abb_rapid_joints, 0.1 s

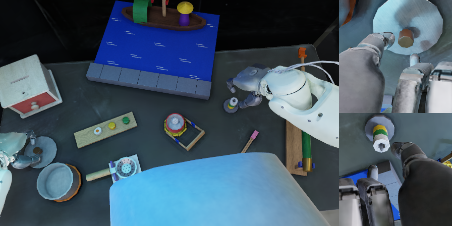R joints 66 -57 12 96 -115 25 -8, 477 -212 87, 0 0 -100, -98 -19 0, 35, tips -44 -74 199, -40 -115 198, -20 -77 98, -1 -80 91, 17 -86 81. L joints -16 -64 97 99 -127 26 -6, 381 453 47, 0 0 -100, 93 36 0, 35, tips -48 76 197, -46 120 197, -20 75 101, 1 78 94, 18 84 83. Camera 173 44 791, 36 -4 -93, -11 -99 0
T_ROB_R: MoveAbsJ [65.6,-57.2,12.5,95.8,-115.4,24.9,-8.1], vmax, fine, tool0;
T_ROB_R: g_MoveTo 34.7;
T_ROB_R: Set_thumb [-43.6,-73.9,199.4];
T_ROB_R: Set_index [-40.1,-115.4,198.3];
T_ROB_R: Set_middle [-20.2,-76.8,98.3];
T_ROB_R: Set_ring [-0.6,-80.0,91.4];
T_ROB_R: Set_little [16.8,-86.3,80.9];
T_ROB_L: MoveAbsJ [-15.6,-63.7,97.2,98.7,-126.6,26.1,-5.9], vmax, fine, tool0;
T_ROB_L: g_MoveTo 35.3;
T_ROB_L: Set_thumb [-48.4,76.2,197.1];
T_ROB_L: Set_index [-46.2,119.5,197.0];
T_ROB_L: Set_middle [-20.3,75.3,100.6];
T_ROB_L: Set_ring [0.5,77.8,94.5];
T_ROB_L: Set_little [18.3,83.9,82.9];

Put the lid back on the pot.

T_ROB_R: g_MoveTo 36.4;
T_ROB_R: Set_thumb [-43.5,-74.3,199.3];
T_ROB_R: Set_index [-39.9,-114.9,198.1];
T_ROB_R: Set_middle [-20.3,-76.9,98.3];
T_ROB_L: MoveAbsJ [-13.8,-62.8,94.4,96.9,-127.6,24.6,-5.8], vmax, fine, tool0;
T_ROB_L: g_MoveTo 37.8;
T_ROB_L: Set_thumb [-48.3,76.3,197.1];
T_ROB_L: Set_index [-46.1,119.3,196.9];
